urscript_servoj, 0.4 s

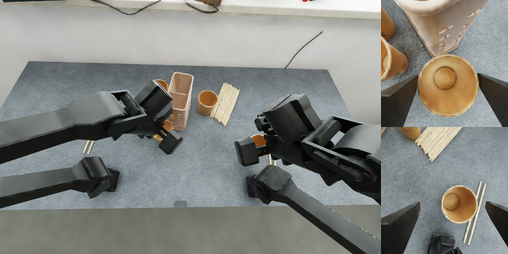R joints 39 35 44 -80 17 19, 117 -219 153, 43 -2 -90, 27 -95 15, 86. L joints -49 63 38 -42 -4 -9, 167 77 87, 31 -25 -92, -63 -77 0, 79. Camera -27 -2 546, 41 -3 -91, 4 -100 5
servoj([0.6875, 0.6056, 0.7762, -1.4041, 0.2994, 0.3329]) # right
rq_move(1) # right
servoj([-0.8565, 1.0950, 0.6590, -0.7322, -0.0713, -0.1534]) # left
rq_move(21) # left

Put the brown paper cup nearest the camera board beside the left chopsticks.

rq_move(0) # right
servoj([-0.8520, 1.1048, 0.6556, -0.7203, -0.0668, -0.1523]) # left
rq_move(35) # left
